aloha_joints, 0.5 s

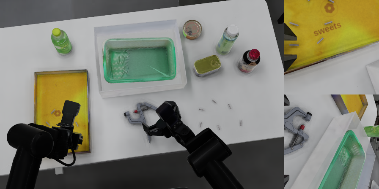R joints -2 -18 30 -99 -9 35 10, 442 -37 63, 61 51 -61, 65 -76 1, 107. L joints -10 32 -13 -105 68 89 35, 369 253 71, 22 -6 -97, -31 -95 -1, 26. Camera 144 24 1368, 27 -2 -96, -7 -100 0
[-0.182, 0.560, -0.224, -1.829, 1.187, 1.554, 0.603, 0.24, -0.027, -0.315, 0.520, -1.727, -0.149, 0.617, 0.182, 1.00]

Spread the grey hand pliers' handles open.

[-0.349, 0.608, -0.383, -1.642, 1.389, 1.556, 0.715, 0.24, -0.109, -0.319, 0.592, -1.678, -0.192, 0.650, 0.174, 1.00]
